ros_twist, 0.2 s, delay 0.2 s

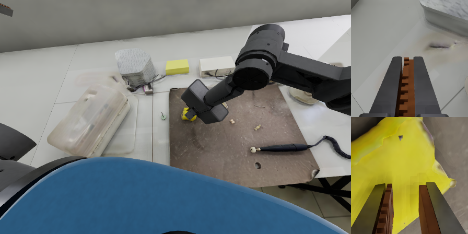R 373 35 51, 18 34 -92, 45 81 38, 11. L 372 480 365, 65 0 -76, -40 -85 -33, 0. Base. Head 15 66. Camera 147 17 486, 39 15 -91, 24 -97 -6

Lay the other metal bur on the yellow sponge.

right_twist: {linear: {x: 0.001, y: -0.002, z: 0.091}, angular: {x: 0.00, y: 0.01, z: -0.02}}
right_gripper: {position: 0.010}
left_twist: {linear: {x: 0.000, y: 0.000, z: 0.000}, angular: {x: 0.00, y: 0.00, z: 0.00}}
left_gripper: {position: 0.000}
cmd_vel: {linear: {x: 0.000, y: 0.000}, angular: {z: 0.00}}
head: {pan: 0.00, tilt: 0.00}
